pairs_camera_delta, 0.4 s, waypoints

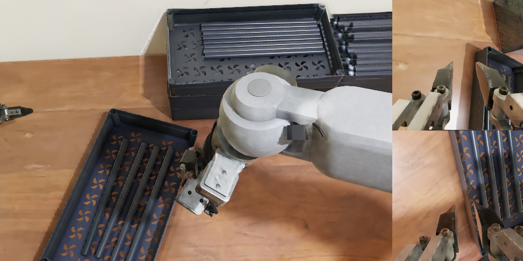R -8 105 799, -28 41 87, -88 -48 -5, 23. L -331 -34 886, 54 -13 83, 81 -18 -55, 26. Camera 880, 0 -50 -86

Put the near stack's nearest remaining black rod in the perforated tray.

R: position x=+12 y=+4 z=-9 rotation rx=+0.0 ry=-0.8 rz=+1.7 grip=+1 | L: position x=+0 y=+0 z=+0 rotation rx=-0.1 ry=+0.0 rz=+0.1 grip=+1
